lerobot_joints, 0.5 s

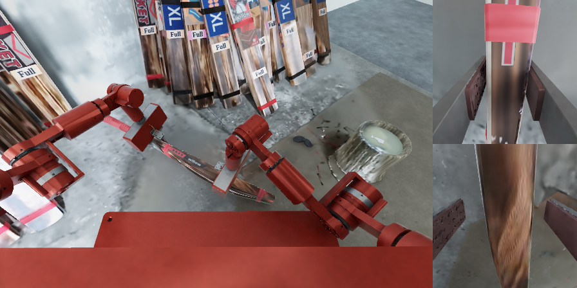R joints 143 -109 -129 -57 13 101 -16, 441 -50 111, 19 -2 -98, 84 -51 17, 75. L joints -139 -91 139 -44 -45 73 88, 605 219 98, 5 -23 -97, -88 46 -15, 29. Torso joints 15. Base. Camera 114 -2 787, 59 0 -81, 0 -100 0
{"right_j1.pos": 142.5, "right_j2.pos": -108.5, "right_j3.pos": -129.2, "right_j4.pos": -57.4, "right_j5.pos": 13.1, "right_j6.pos": 101.2, "right_j7.pos": -15.9, "right_grip.pos": 79, "left_j1.pos": -138.5, "left_j2.pos": -91.2, "left_j3.pos": 139.1, "left_j4.pos": -43.7, "left_j5.pos": -44.6, "left_j6.pos": 72.9, "left_j7.pos": 87.9, "left_grip.pos": 31, "t1.pos": 14.7, "forward.pos": 0.0, "left.pos": 0.0, "turn_left.pos": 0.0}

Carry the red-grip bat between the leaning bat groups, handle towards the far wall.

{"right_j1.pos": 143.6, "right_j2.pos": -109.1, "right_j3.pos": -128.6, "right_j4.pos": -60.4, "right_j5.pos": 13.1, "right_j6.pos": 105.5, "right_j7.pos": -15.9, "right_grip.pos": 80, "left_j1.pos": -138.5, "left_j2.pos": -91.2, "left_j3.pos": 139.1, "left_j4.pos": -43.7, "left_j5.pos": -44.6, "left_j6.pos": 72.9, "left_j7.pos": 88.0, "left_grip.pos": 0, "t1.pos": 14.7, "forward.pos": 0.0, "left.pos": 0.0, "turn_left.pos": 0.0}
